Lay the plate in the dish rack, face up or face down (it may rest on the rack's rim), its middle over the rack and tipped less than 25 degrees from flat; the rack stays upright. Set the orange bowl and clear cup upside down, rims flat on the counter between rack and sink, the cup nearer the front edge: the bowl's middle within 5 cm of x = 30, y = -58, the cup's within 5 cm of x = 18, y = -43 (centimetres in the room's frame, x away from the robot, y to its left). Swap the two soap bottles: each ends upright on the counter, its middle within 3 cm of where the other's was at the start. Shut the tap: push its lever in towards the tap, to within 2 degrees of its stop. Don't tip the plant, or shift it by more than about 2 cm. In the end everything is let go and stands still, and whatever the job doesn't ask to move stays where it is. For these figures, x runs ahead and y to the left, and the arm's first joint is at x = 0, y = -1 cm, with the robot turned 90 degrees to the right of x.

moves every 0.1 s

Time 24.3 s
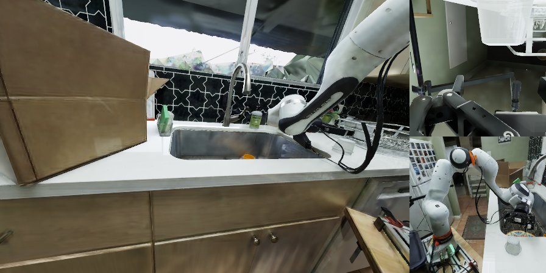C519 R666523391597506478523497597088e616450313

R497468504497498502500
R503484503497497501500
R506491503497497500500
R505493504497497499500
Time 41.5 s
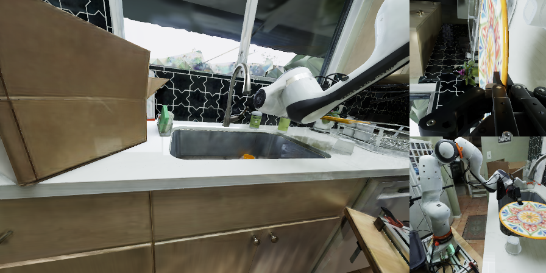C519 R634511399593514533487599493005e630436296

R587486508502492502495
R585485509502492502495
R583485509502492502495
R582484509502492502495
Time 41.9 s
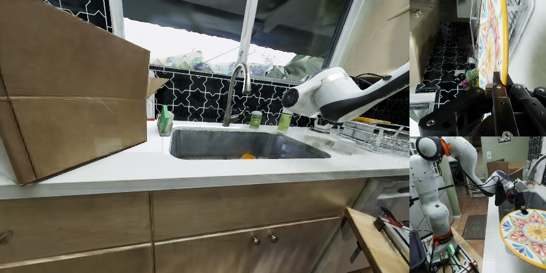C519 R661509403592515536486599493005e647431292

R580483510502492502495
R579482511501492501495
R578481512501492501495
R578480513501492500495
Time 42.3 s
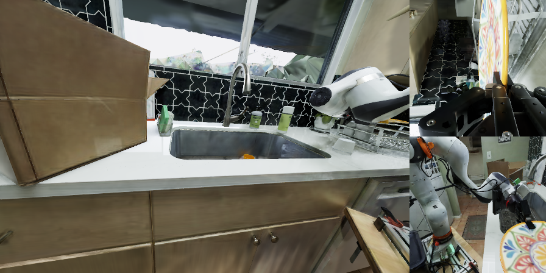C519 R687506406591517539485599493005e661429286

R577479514501492500495
R576478514500492500495
R575478515500493500495
R572478516500493499495
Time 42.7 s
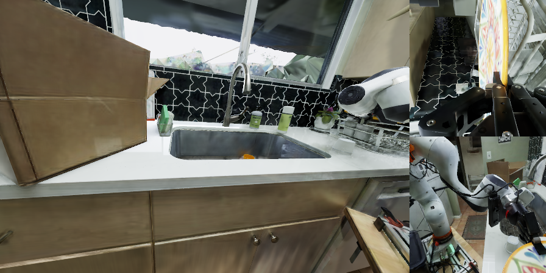C519 R713505409589519542483598492005e670430281

R570477518501493499495
R564477521501494498495
R559477523501494498495
R552479524500495498495
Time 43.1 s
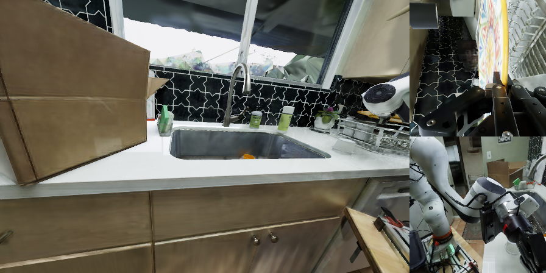C519 R734503410587522544480598491005e674430279

R547482526500495497495
R544484527500496497495
R542486528499496497495
R539488528499497498495
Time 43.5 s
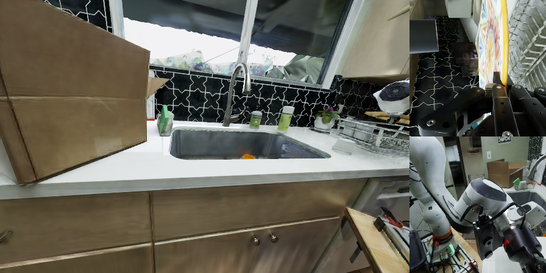C519 R749503412586525544477597489005e672430283

R536489527499497499495
R533491526499497501495
R530494525499498503495
R526497524499499505495
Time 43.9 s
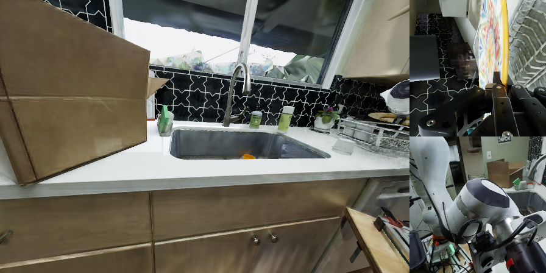C519 R759504415584530545474595485005e667431292

R524500523498499505495
R519504522498499505495
R516507521497498505495
R512511519496498505495
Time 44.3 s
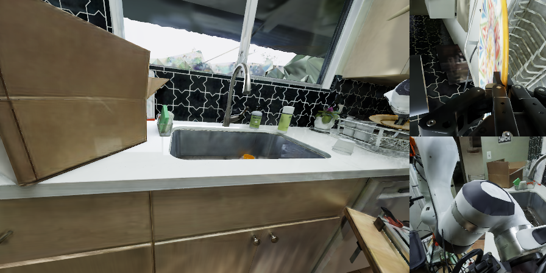C519 R765507416582538543466593483005e662433302

R509513518496498505495
R506513517497498504495
R503513516498498503495
R502512516499498502495
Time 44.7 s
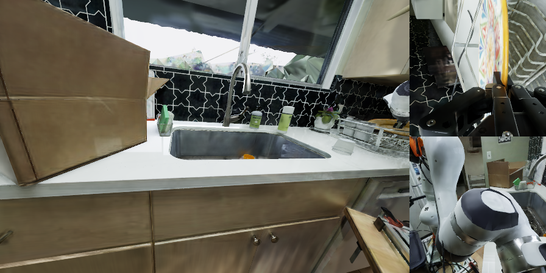C519 R766513417580543541462590480005e661436309

R501511515
R501505515
R500500514
R499500513502498501495
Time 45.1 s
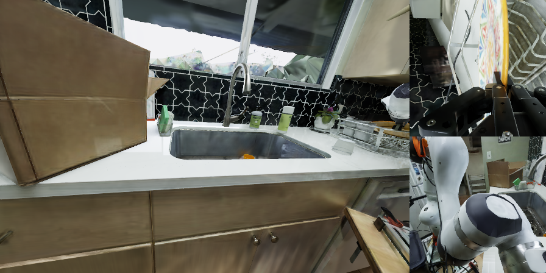C519 R767516418580544541462590477005e660437312

R498499512502498502495
R498499512503498502495
R498499512503498502495
R498499511
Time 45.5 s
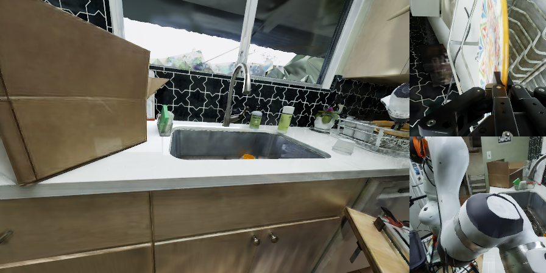C519 R767516419579544542461590478005e660437312

R499499508
R499499505
R500499502
hold
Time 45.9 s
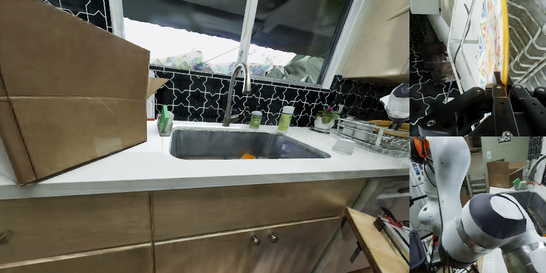C519 R767516421579544543461590479005e660438313

hold
hold
hold
R500499500499500499540
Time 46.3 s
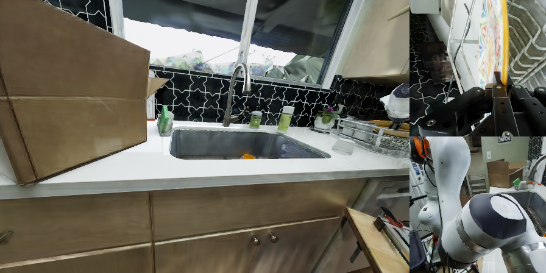C519 R767516421579544543461590479006e660438313

R500499500500500499540
R500500500500500499540
R500503498499501500540
R499505496499501501540
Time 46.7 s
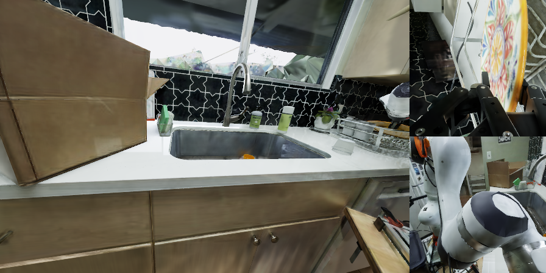C519 R767514422579543544462590479038e660438313

R499505496499501501540
R499504496499501501540
R499504496500501501536
R499503496500501501527
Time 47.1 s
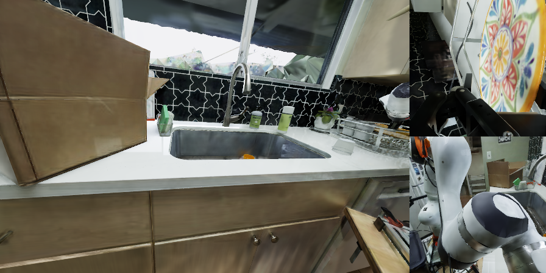C519 R767515422579543544462590479074e660438314

R499503496500501501519
R499503497500501501510
R500501497
hold
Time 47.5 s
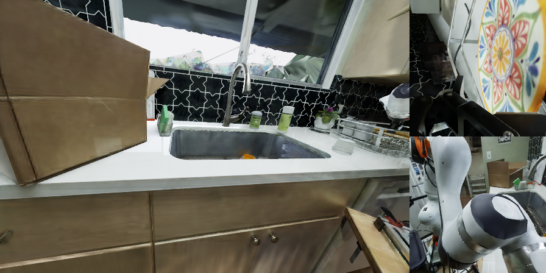C519 R767516421579544543461590479088e660438314

hold
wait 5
R499503500498500502500
R500507500498500503500
R499512500497500505500
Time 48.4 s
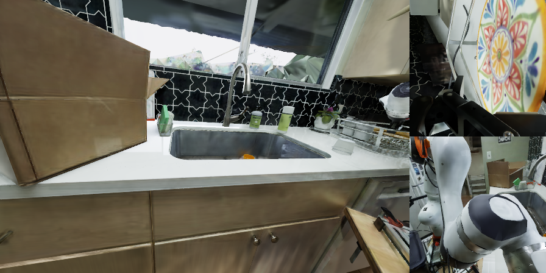C519 R767516421579545542460589479088e660438314

R500515500497499506500
R500518501496498507500
R500519503496498508500
R498517503497498507500
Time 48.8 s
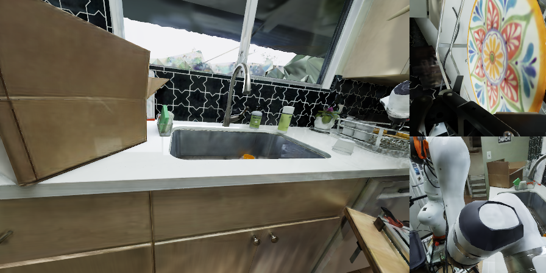C519 R767519420576552539454586476088e661438314

R497515503497498506500
R493508502498497504500
R489502500499497503500
R485491498500497503500
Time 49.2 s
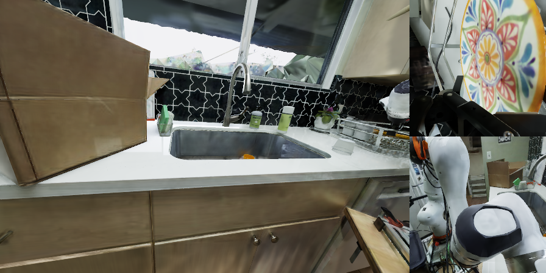C519 R766521419575555538452584473088e662438313

R481483496500498503500
R477472495
R474464494
R464461495
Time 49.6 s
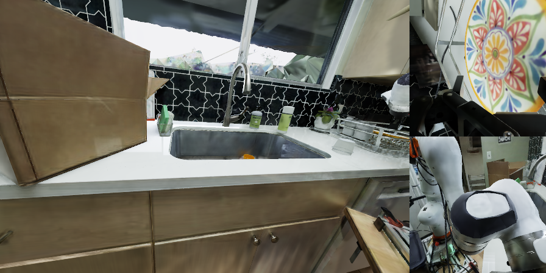C519 R762512419574555538452584473088e664434304

R456463493
R447469493501499503500
R441473493501498503500
R455483494
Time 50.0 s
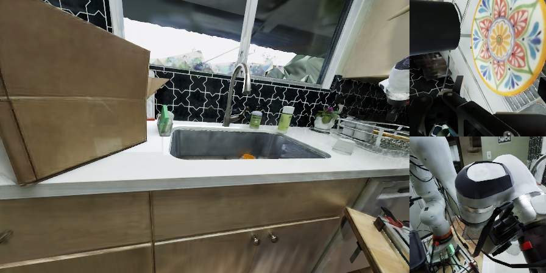C519 R750501418574556538451583474088e668430289

R471492495
R487499496
R495502498
R496502501
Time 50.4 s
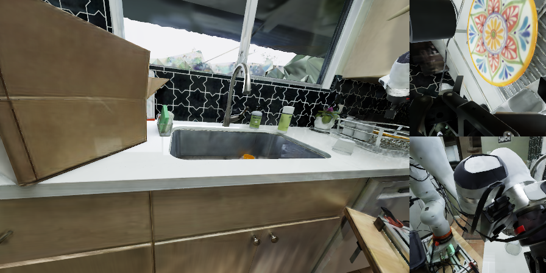C519 R745500416572557539449582473088e670430283

R497501502
R497501503
R498500503
R499500502
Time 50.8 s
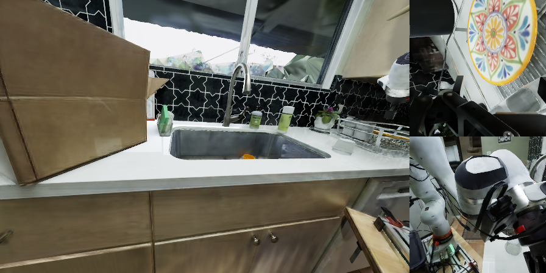C519 R744500416572557540451582472088e670430283

hold
hold
hold
hold
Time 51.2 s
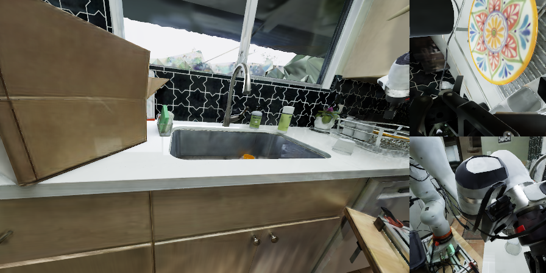C519 R744500416572556540451583473088e670430283

hold
R474504501496496497500
R447507502492490495500
R424509501489486493500
